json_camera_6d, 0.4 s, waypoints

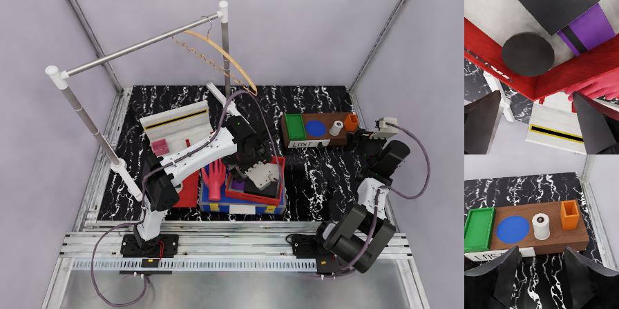R 448 -69 900, 2 -77 63, 100 5 4, 54. L 36 18 882, 13 43 89, -81 56 -15, 85. Camera 947, 0 -50 -86
{"right": {"position": [0.448, -0.069, 0.900], "rotation": [0.065, -0.631, -0.773, 0.998, 0.053, 0.041], "gripper": 0.054}, "left": {"position": [0.036, 0.018, 0.882], "rotation": [0.567, 0.707, -0.423, -0.813, 0.562, -0.149], "gripper": 0.085}}

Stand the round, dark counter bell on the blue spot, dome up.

{"right": {"position": [0.453, -0.075, 0.880], "rotation": [0.047, -0.614, -0.788, 0.998, 0.066, 0.008], "gripper": 0.055}, "left": {"position": [0.047, 0.021, 0.886], "rotation": [0.516, 0.769, -0.378, -0.855, 0.491, -0.170], "gripper": 0.085}}
